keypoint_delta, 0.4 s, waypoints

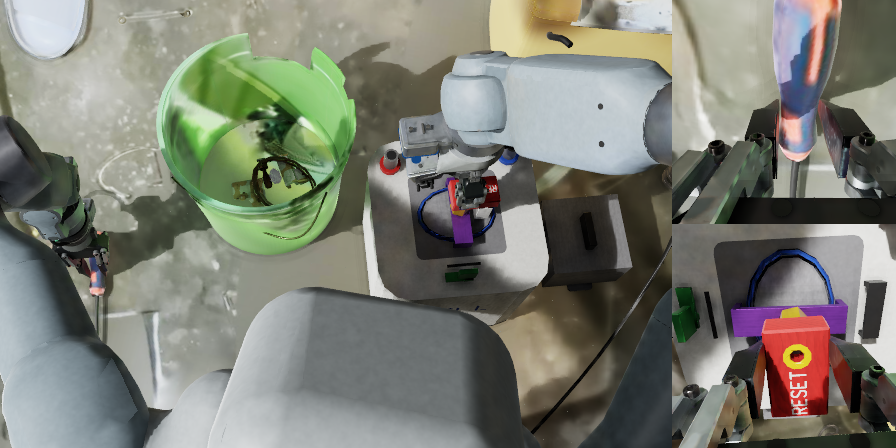R 179 1118 427, 6 100 0, -11 0 99, 40. L -421 1432 397, 1 98 -19, 99 1 10, 25. Camera 1450, 0 95 32, 100 0 0

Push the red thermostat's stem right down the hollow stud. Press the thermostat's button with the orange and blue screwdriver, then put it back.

R499514501502500485501500515 L499500500476500498526500503
